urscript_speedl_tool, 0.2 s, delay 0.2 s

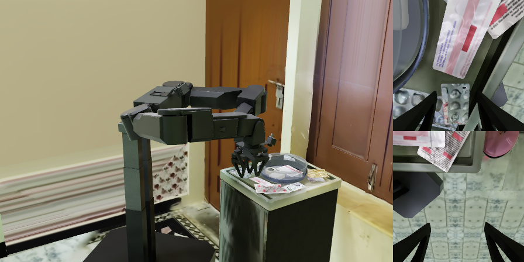R 192 674 1452, 0 100 0, 54 0 -84, 73. L 198 781 1649, 6 100 -7, -66 -1 -75, 53. Base. Camera 804, 0 34 94, 100 0 0

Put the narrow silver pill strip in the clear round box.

speedl(in_tool([0.000, 0.000, 0.000, 0.00, 0.00, 0.00]), a=5) # right
rq_move(69) # right
speedl(in_tool([0.004, -0.003, 0.002, 0.01, 0.00, -0.01]), a=5) # left
rq_move(121) # left
set_base([0.000, 0.000, 0.00])
